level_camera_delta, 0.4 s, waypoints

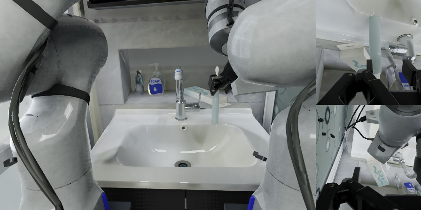R 289 -74 626, -5 97 26, -99 -2 -11, 89. L 209 229 755, -18 72 67, -97 -2 -24, 52. Camera 375, -2 34 94, 100 5 0

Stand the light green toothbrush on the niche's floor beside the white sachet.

R507495497499499498500 L508501506503500499501
